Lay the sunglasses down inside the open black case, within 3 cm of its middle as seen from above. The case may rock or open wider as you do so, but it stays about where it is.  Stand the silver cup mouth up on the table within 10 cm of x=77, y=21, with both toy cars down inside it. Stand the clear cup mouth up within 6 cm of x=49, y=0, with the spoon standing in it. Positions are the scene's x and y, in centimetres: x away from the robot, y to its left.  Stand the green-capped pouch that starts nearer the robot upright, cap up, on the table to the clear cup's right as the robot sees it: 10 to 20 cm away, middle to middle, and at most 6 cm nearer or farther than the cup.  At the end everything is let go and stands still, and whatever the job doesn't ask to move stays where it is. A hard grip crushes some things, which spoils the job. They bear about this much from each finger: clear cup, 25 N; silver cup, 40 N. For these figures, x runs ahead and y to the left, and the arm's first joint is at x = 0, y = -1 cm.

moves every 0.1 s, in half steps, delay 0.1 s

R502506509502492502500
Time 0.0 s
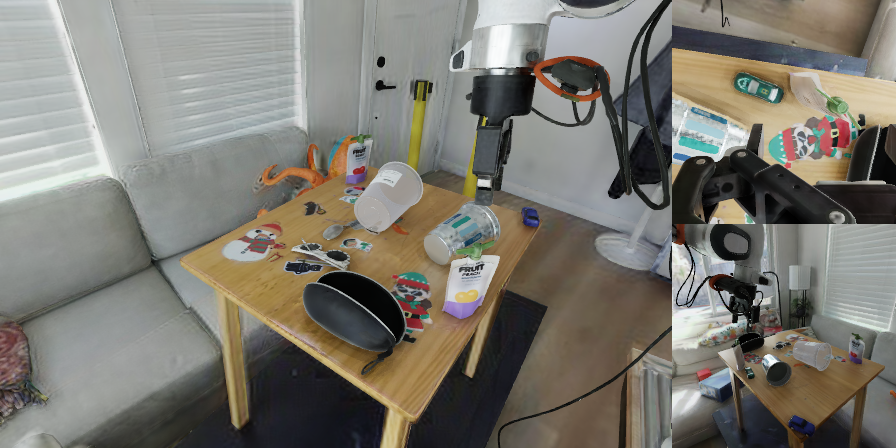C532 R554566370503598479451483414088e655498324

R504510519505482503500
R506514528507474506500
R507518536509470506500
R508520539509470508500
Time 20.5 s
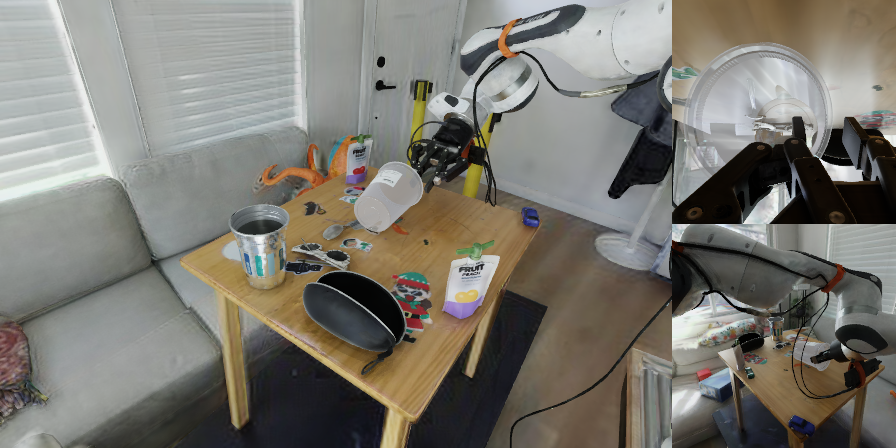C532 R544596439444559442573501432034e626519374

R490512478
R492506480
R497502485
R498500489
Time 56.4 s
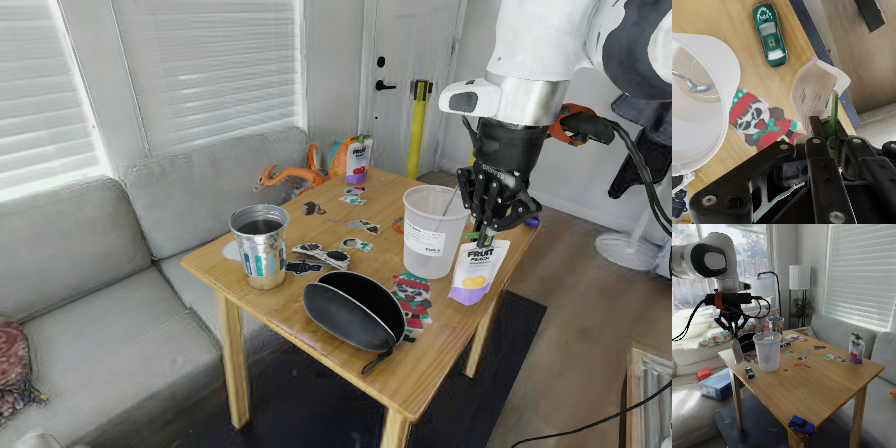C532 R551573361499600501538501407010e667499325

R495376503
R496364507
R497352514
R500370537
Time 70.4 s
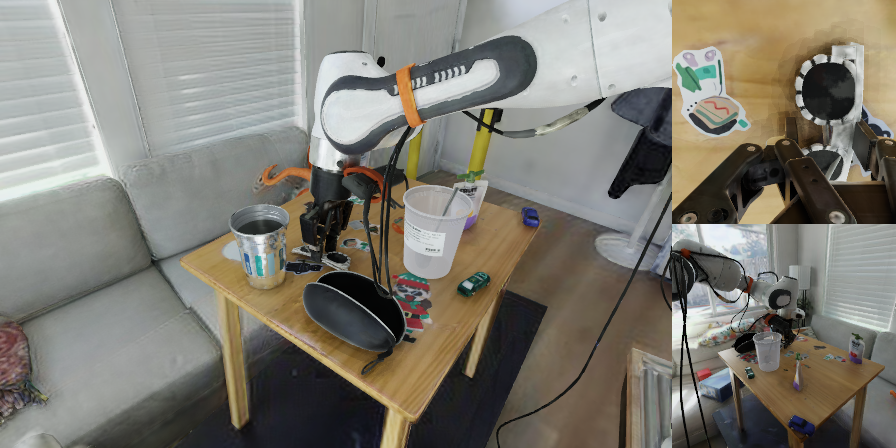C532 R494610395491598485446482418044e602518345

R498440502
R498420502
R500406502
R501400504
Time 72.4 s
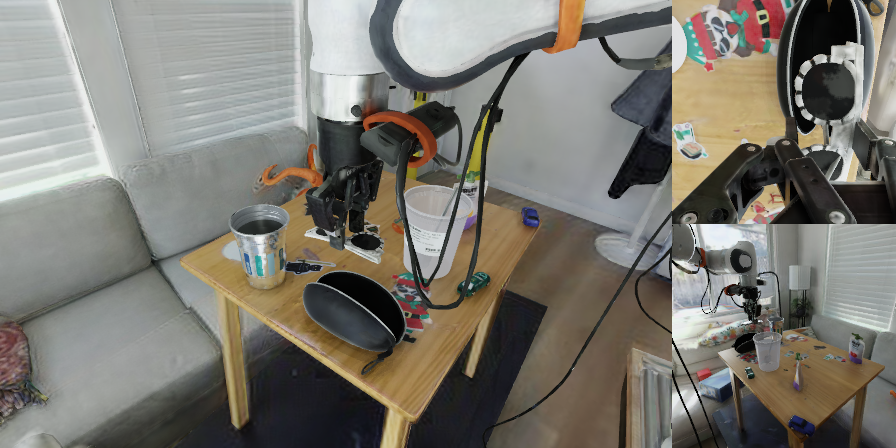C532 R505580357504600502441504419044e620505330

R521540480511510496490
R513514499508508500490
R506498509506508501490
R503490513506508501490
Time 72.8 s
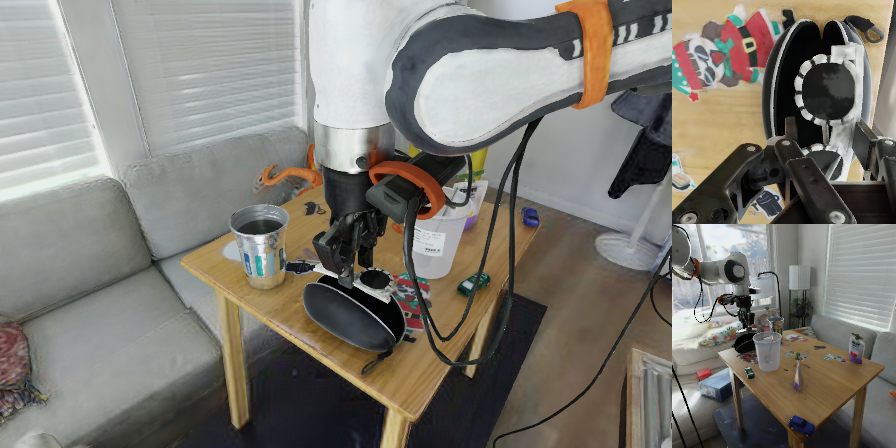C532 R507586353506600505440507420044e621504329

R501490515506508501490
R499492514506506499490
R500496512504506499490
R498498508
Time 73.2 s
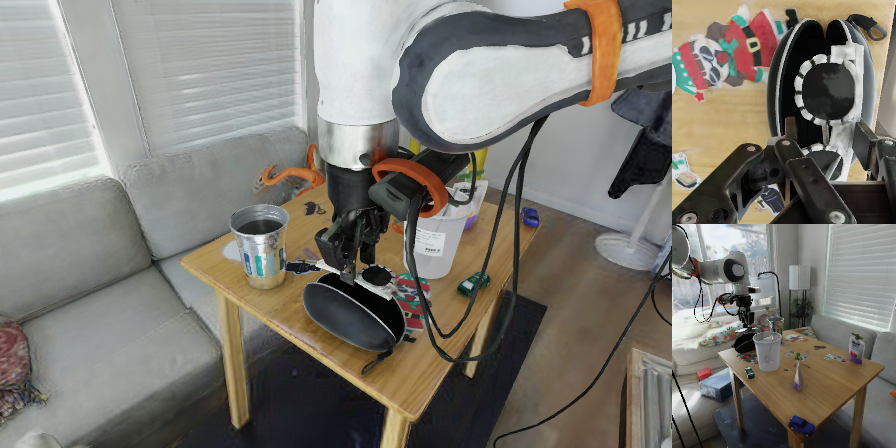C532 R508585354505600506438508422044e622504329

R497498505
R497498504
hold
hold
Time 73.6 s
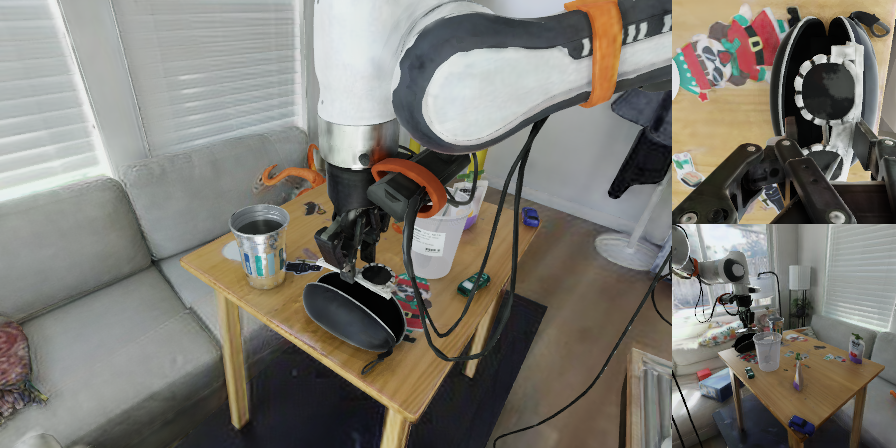C532 R508585355505600507437509423044e622503329

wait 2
R499510506505494505490
R498522510510488512490
R498530508509488514490
R506534501508488512490
R513530495504490509490
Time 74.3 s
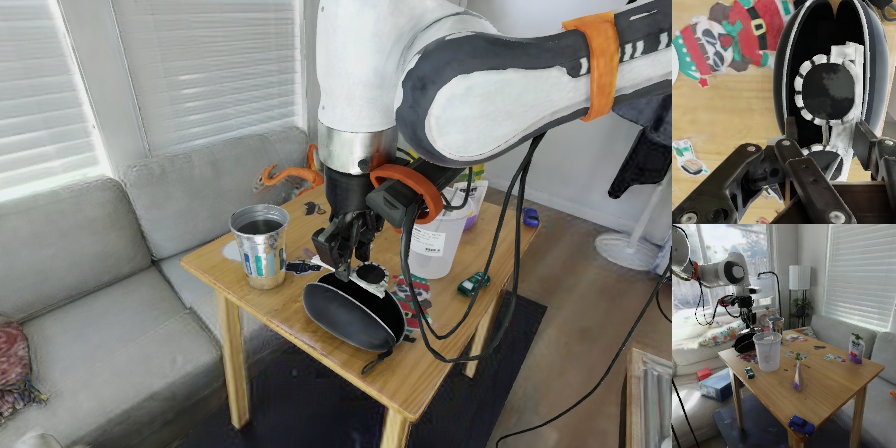C532 R506588358501599512439510422044e623503329

R514524491501492506490
R513520488499494506490
R511520488499494504490
R507518485499494504490
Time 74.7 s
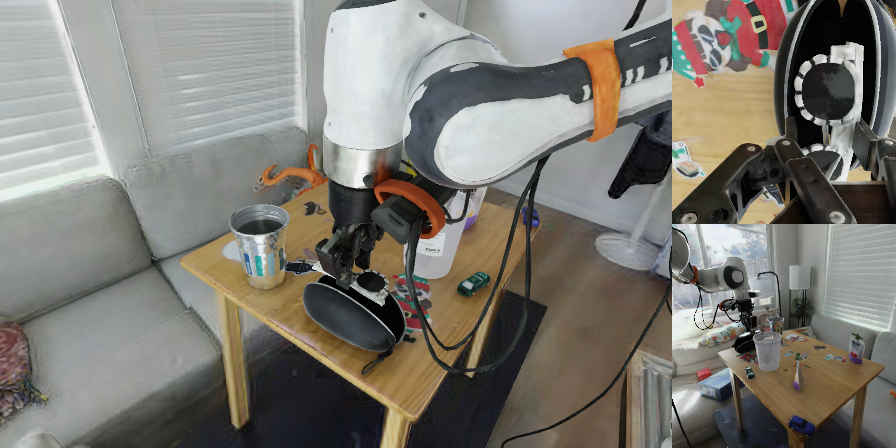C532 R506591358500599513440510421044e624503329

R506516483499494504490
R502514482497496505490
R500514482497496505490
R500514480497496505490
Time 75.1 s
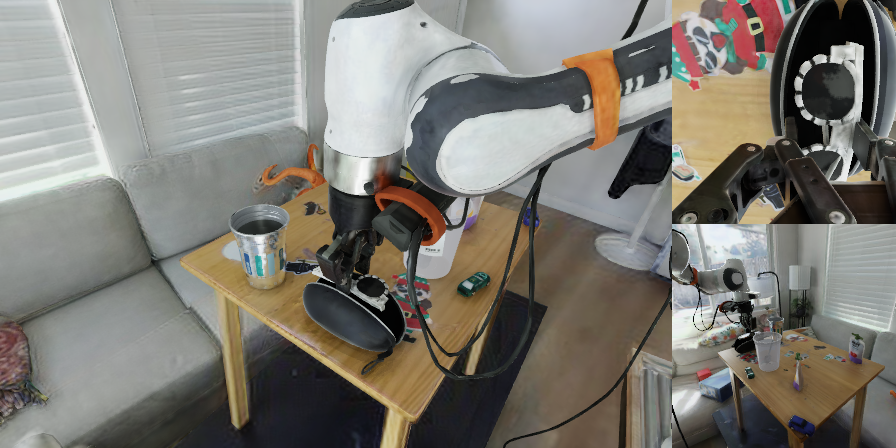C532 R506592357499599513440510421044e624503329

R499516477497496505490
R500522480490496508490
R500528482485498511490
R503534484481498514490
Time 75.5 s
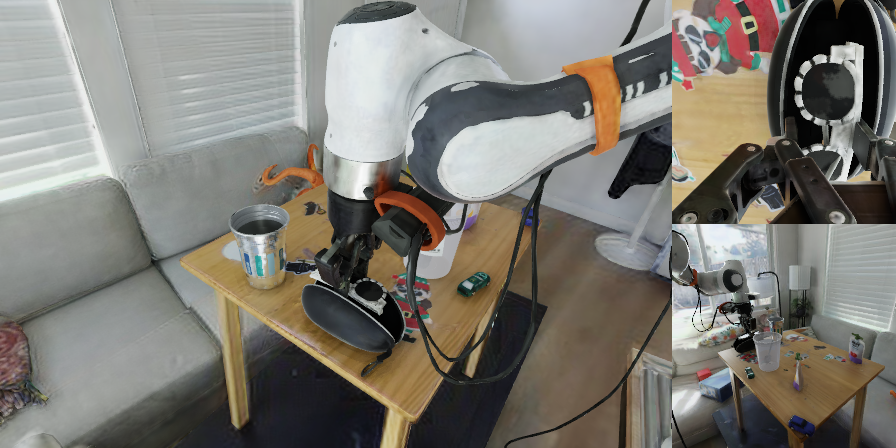C532 R505594355497599511440507420044e624503329

R506536489478496518490
R511536494473496521490
R517534495468496524490
R519524496473496521490
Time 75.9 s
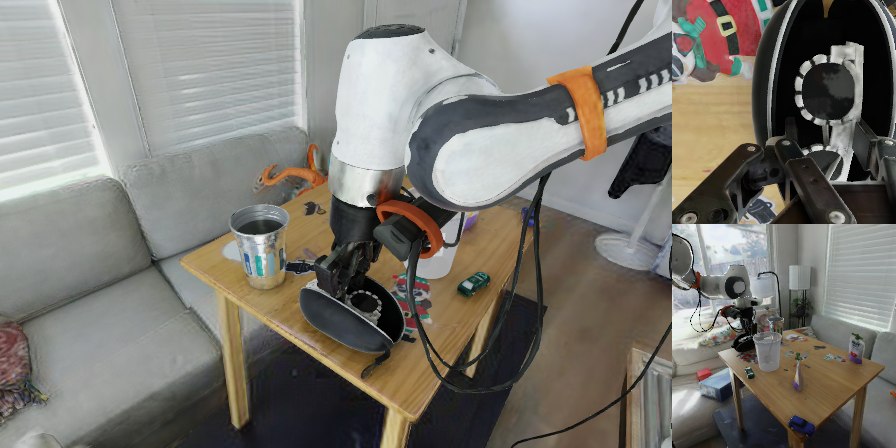C532 R504599355490599500440494421044e625503330

R519514496480496516490
R516506491489496512490
R513502488494496509490
R511502488494496507490
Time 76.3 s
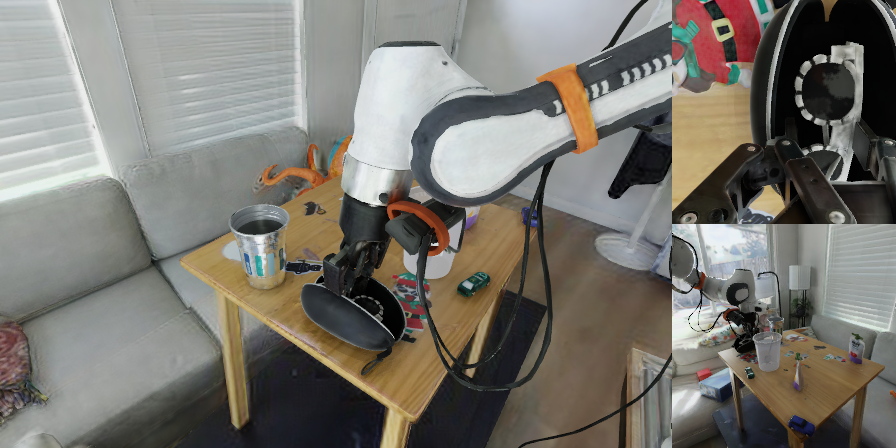C532 R505601356485599494440486421044e626502331

R511502488494496507490
R510502490496496507514
R510502492497496505507
R510500492497498505507
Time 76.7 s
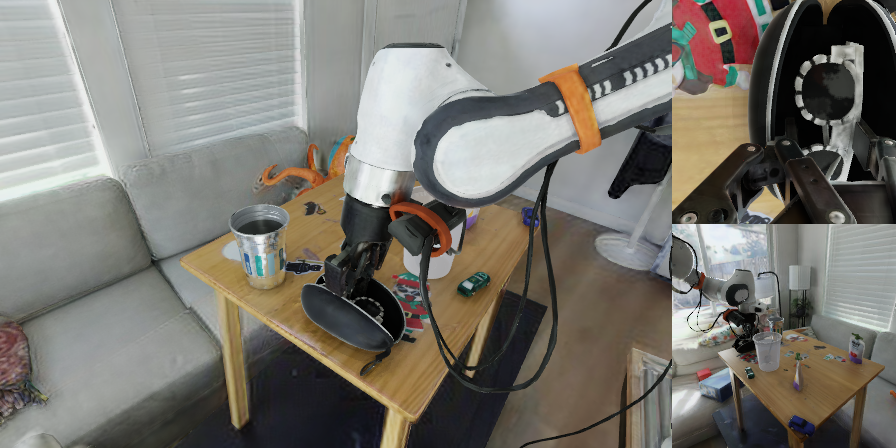C532 R505601355484598492441484421050e627502331

R508498493
R505498497
hold
hold
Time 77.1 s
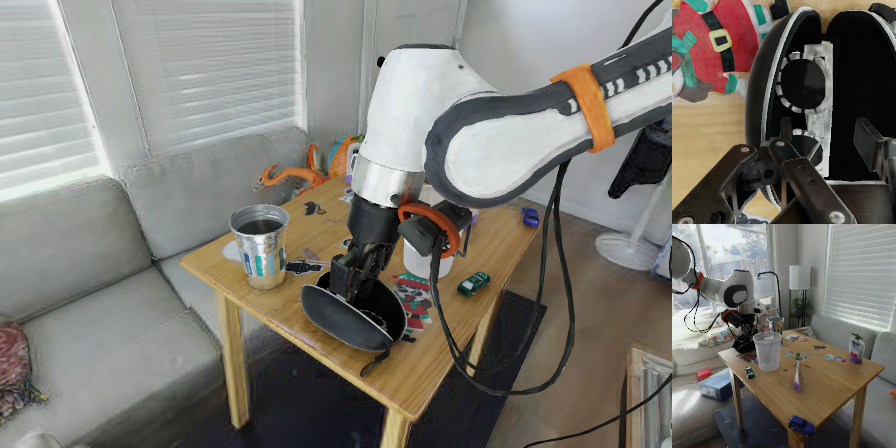C532 R507601354482598491442482421050e629501331

R498502502
R496502501
R496502501
R496502501
R496502501
R496502501
R496502501
R496502501
R497488504
R499474506
R501460506
R503450507
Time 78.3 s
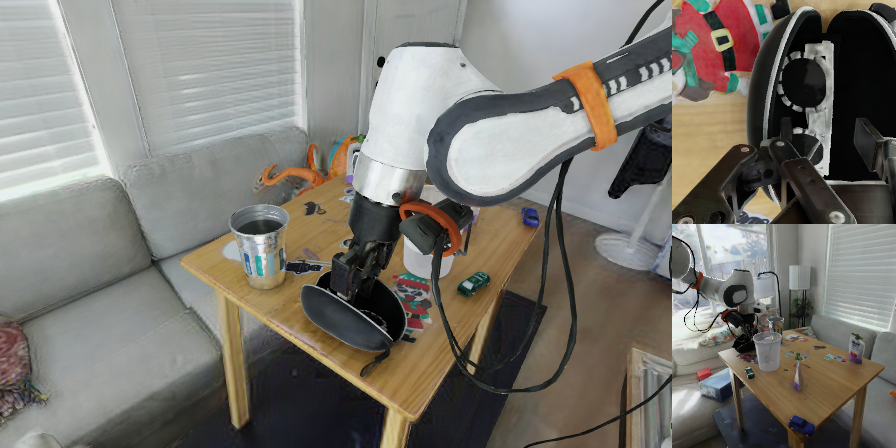C532 R506599355481598491442482421050e630501331

R509444506
R515440505
R525432509500504492500
R532424513500508490500
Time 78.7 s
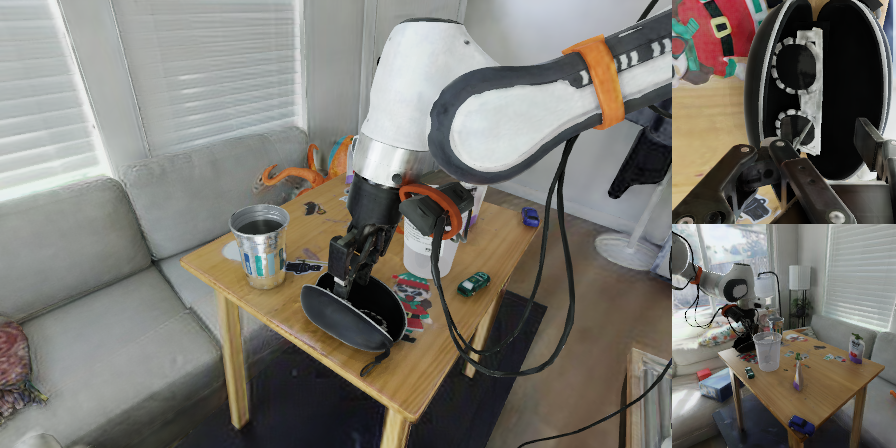C532 R506593356480598490442481421050e632501331

R541426519497516487500
R548430524497524485500
R556436526495530483500
R558440526495532483500
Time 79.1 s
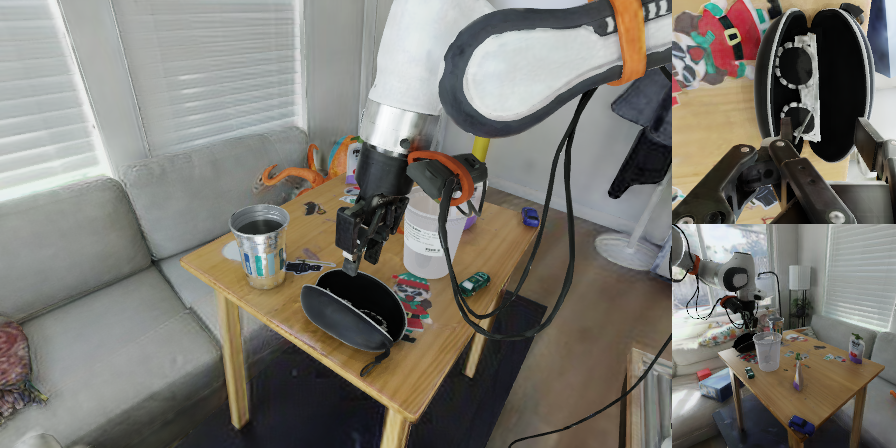C532 R510584358483598489435480426050e636500331

R558442526493532482500
R558442526493534482500
R558442526493534482500
R558442524493534482500
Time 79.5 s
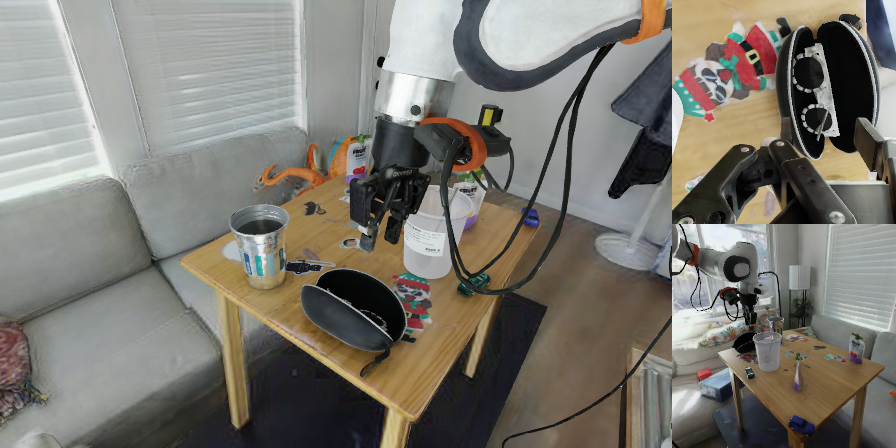C532 R517576361487598486424481437050e639499332

R559444522492534482500
R559446522492534482500
R561450523491534484500
R561454523489534485500
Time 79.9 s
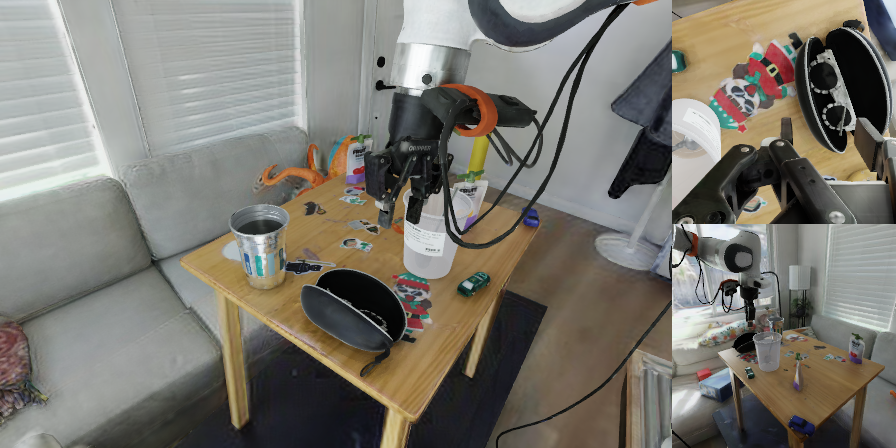C532 R523570364491598483415484450050e642499332

R563462521489536485500
R565468522486536487500
R569474521486536487500
R572480519484534487500
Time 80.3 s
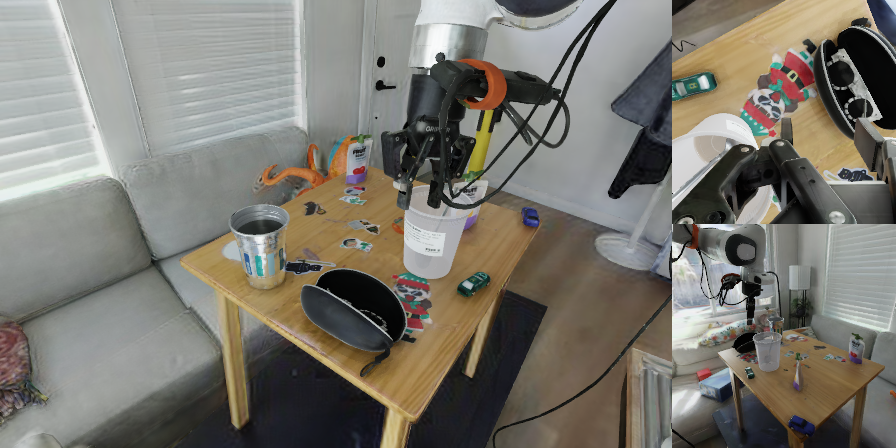C532 R531566369493597479408485465050e645499333

R576486518484534488500
R578490516484534488500
R580494517484536488500
R581494515484536490500
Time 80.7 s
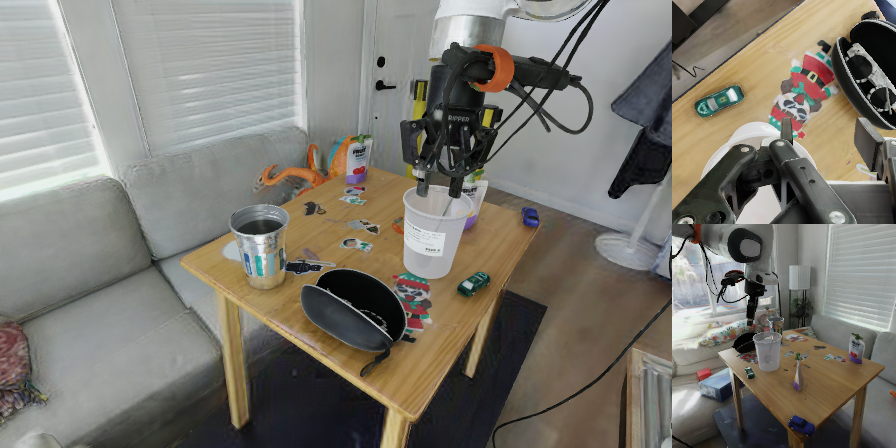C532 R539565373493596473403487480050e649498333

R581496513484536490500
R581496511483536492500
R582496509481534492500
R582494509481534492500
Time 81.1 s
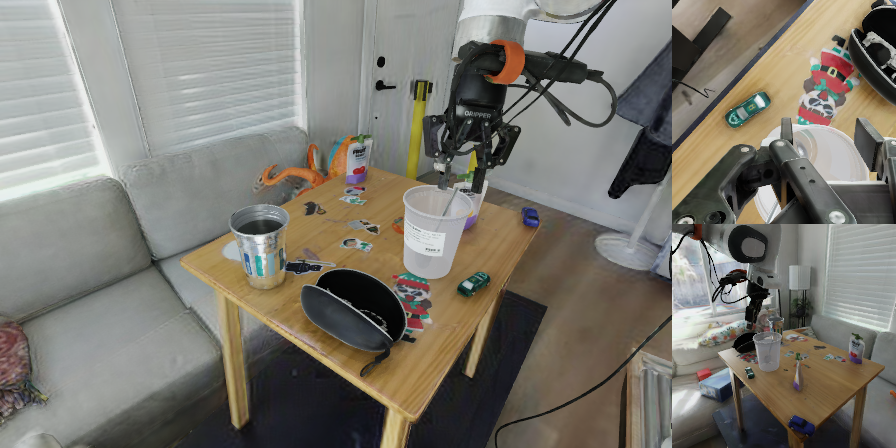C532 R548565378490594468401488496050e654498333

R582494509481534492500
R580494510483536494500
R580494510483536494500
R580494509481536494500
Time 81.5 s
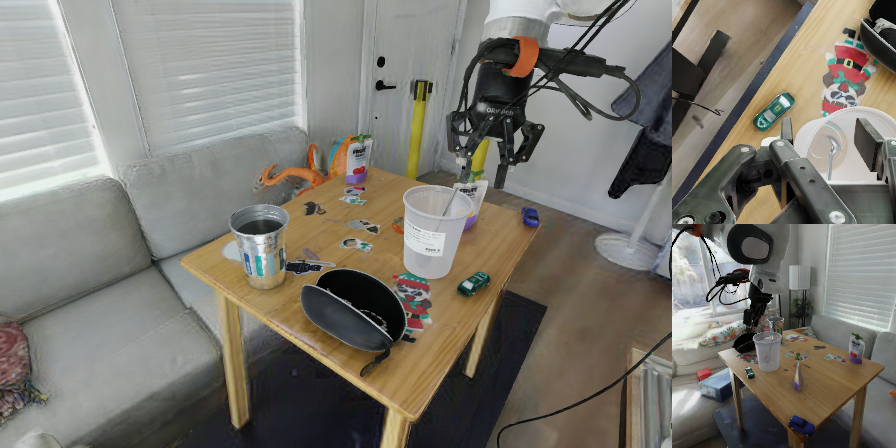C532 R557565382486591462401489512050e660499332

R578496506480534496500
R574498505480534496500
R567504504480534496500
R561510501480534496500
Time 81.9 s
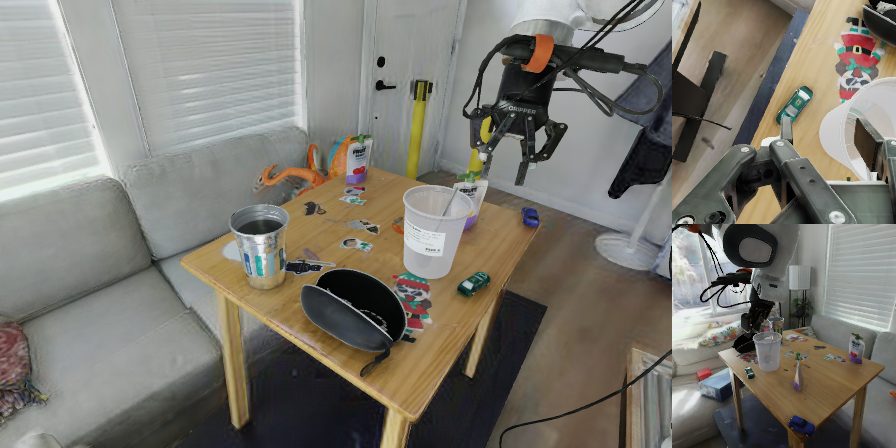C532 R566565386479588458404491528050e665499330

R552520497480534498500
R542530493482534498500
R531540490482536500500
R520550490484536501500
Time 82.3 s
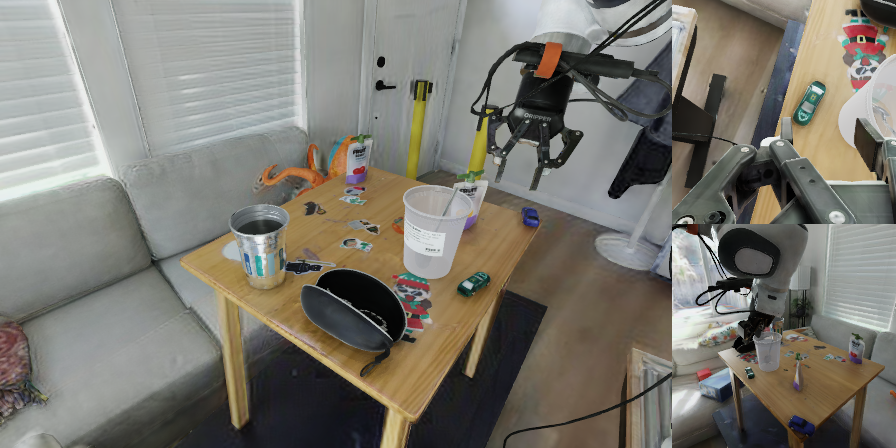C532 R572569387472584453409494542050e669500329

R513556488483536503500
R509560488485536503500
R508562489485536503500
R509562488485536503500
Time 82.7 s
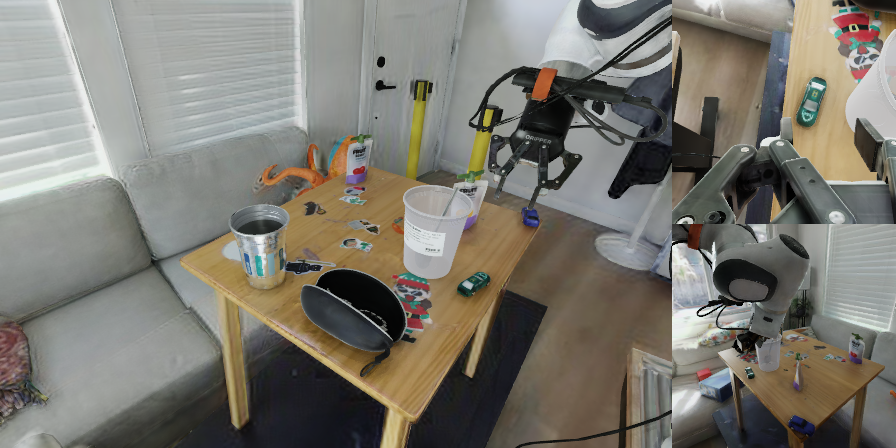C532 R573578388463580452417495556050e671500328

R509560488485536503500
R507560487485536505500
R506560489485536505500
R506560489484536507500
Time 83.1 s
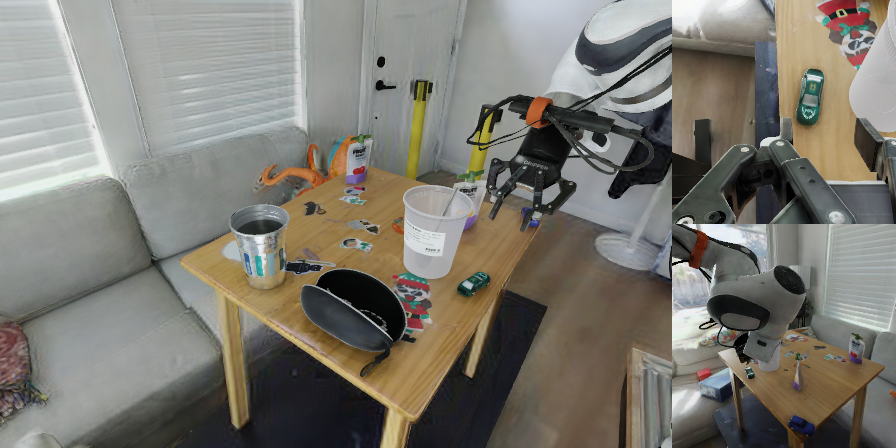C532 R572588387453575453427497568050e672501327

R506552489487532505500
R508542489489528504500
R506522489493520503500
R506506491496512501500
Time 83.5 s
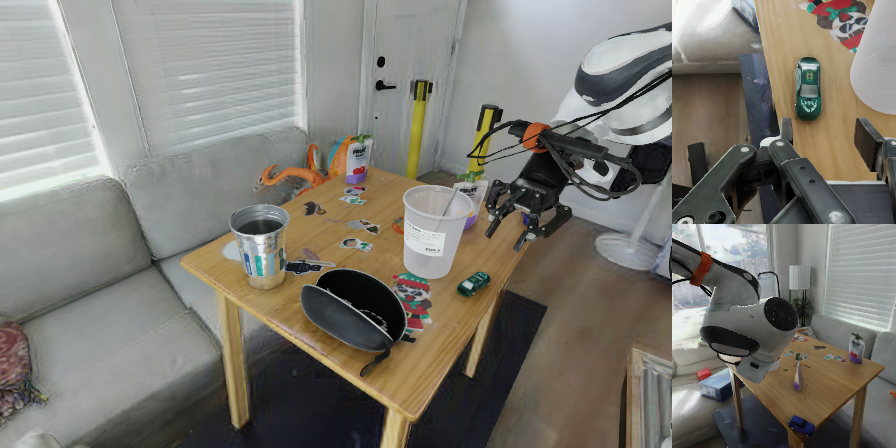C532 R573597387446572456436499577050e673501326

R506496491498508502500
R506490493498506502500
R505490495
R505492495
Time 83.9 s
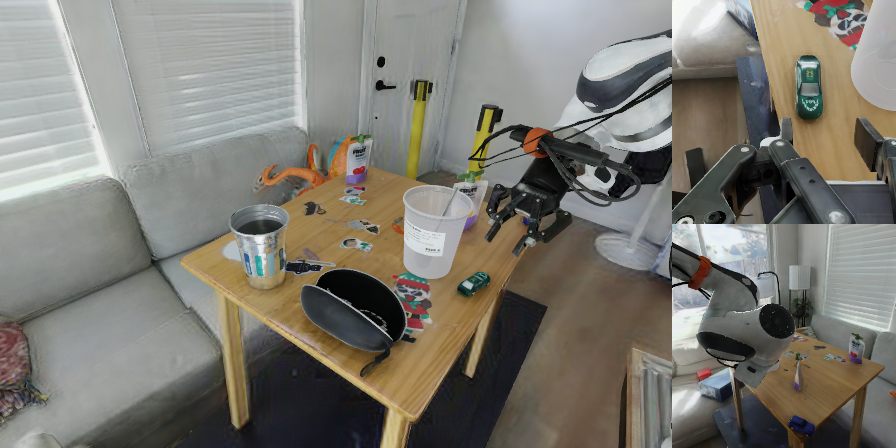C532 R573597387444571457438499578050e674501326

R505494495
R503496495
R503498496
hold
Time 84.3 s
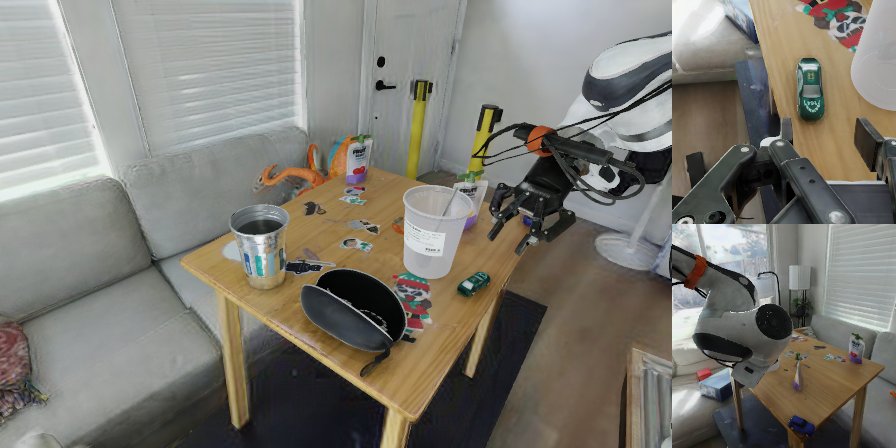C532 R573596386443570457439500579050e675501325

hold
hold
hold
hold
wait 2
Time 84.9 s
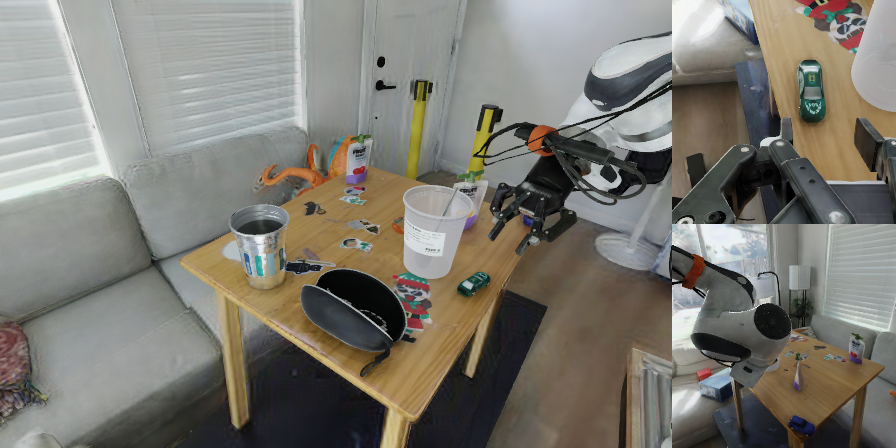C532 R573596386443570457439499579050e675501324

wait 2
R482518490
R463534480
R451548469
R444556464
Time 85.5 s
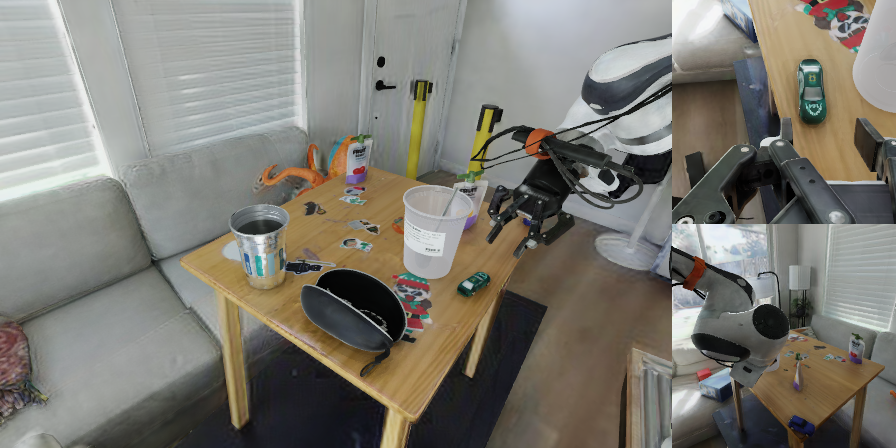C532 R571599384444571458440500580050e674501325

R451550469
R462542478
R470530486
R475522491
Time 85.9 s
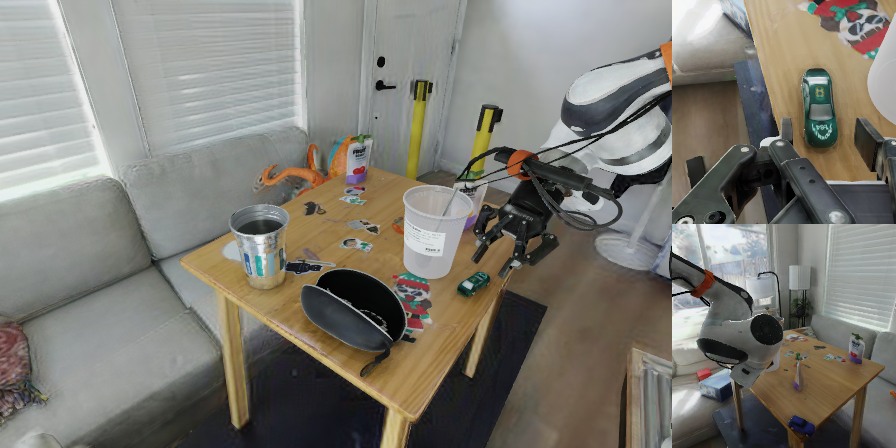C532 R565606380445572457440501580050e670500328

R481512494
R485506495
R488504498
R490502498
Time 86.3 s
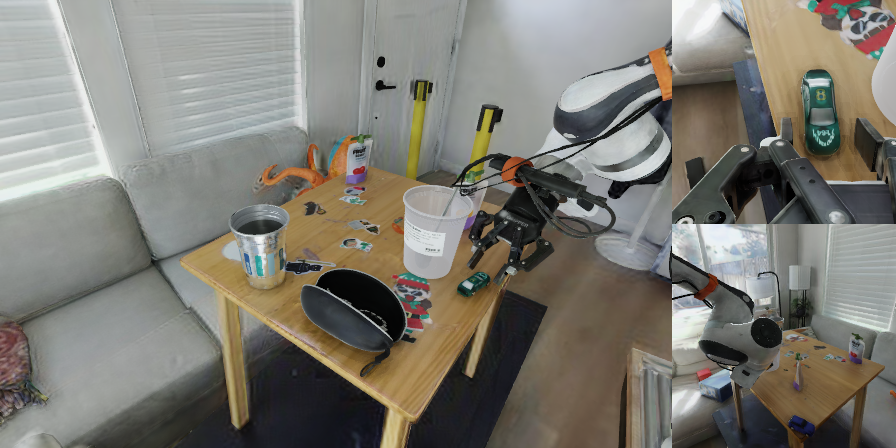C532 R564607379445572457440502580050e668500329

R490502498
R490502498
R492502498501498504460
R494502499500498502460
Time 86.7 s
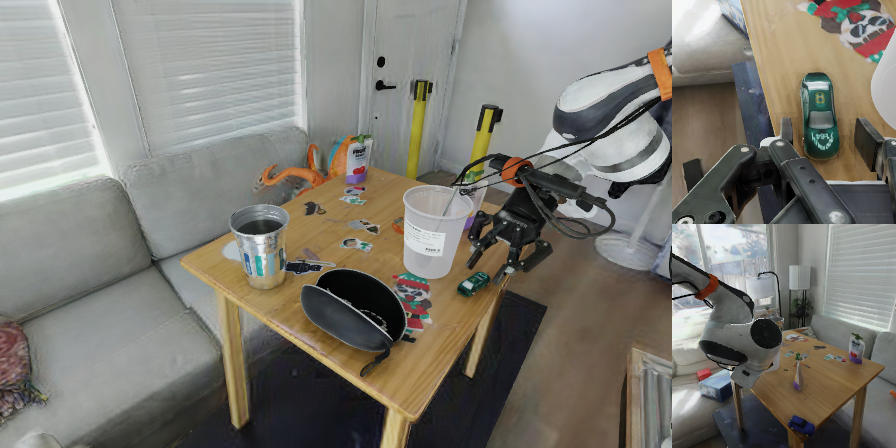C532 R563607379444571457439500580047e668500329

R498502500500500500463
R500500502500500500473
R500498502500500500483
R500498502500500500484
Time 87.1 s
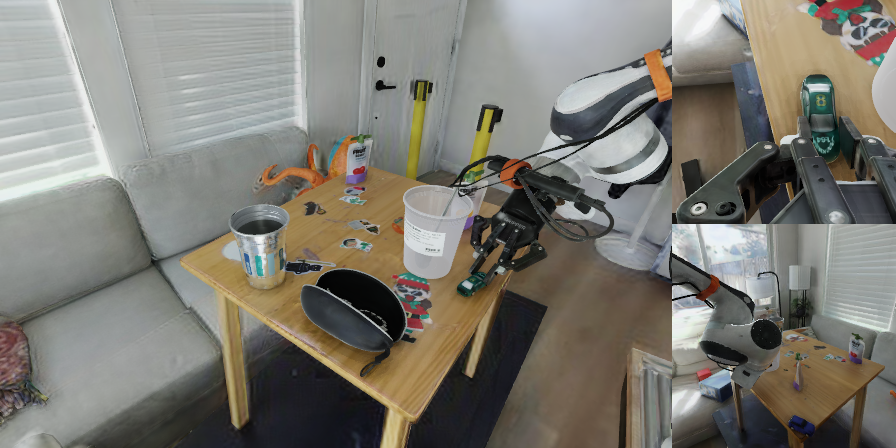C532 R563608379444571457439500579026e668500329

R500480502500500500484
R500462502
R500438502
R502414498
